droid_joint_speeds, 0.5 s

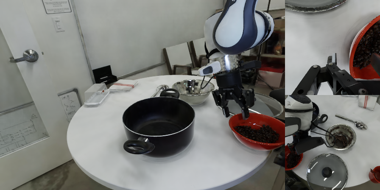R joints -7 29 3 -143 4 154 -84, 358 -16 57, -30 8 -95, -92 24 31, 62. Camera 234 529 400, 66 -62 -42, -72 -69 -12

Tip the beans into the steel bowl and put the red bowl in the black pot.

[0.00, 0.05, 0.00, 0.01, 0.00, 0.04, 0.00, 0.30]
